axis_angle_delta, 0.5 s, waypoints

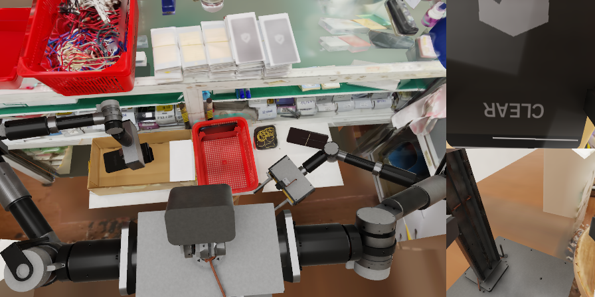R 171 -182 173, -50 82 -27, 86 50 -9, 81. L 383 259 152, 9 0 -100, 97 21 9, 71. Camera -33 -34 1250, 36 -2 -93, -7 -100 -1

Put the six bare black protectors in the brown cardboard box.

right position: 0.0 -0.1 0.0; rotation: -0.91 -0.07 -0.42 0.3; gripper: 8.2
left position: 0.6 0.7 -10.4; rotation: -0.05 1.00 -0.02 4.2; gripper: 3.0
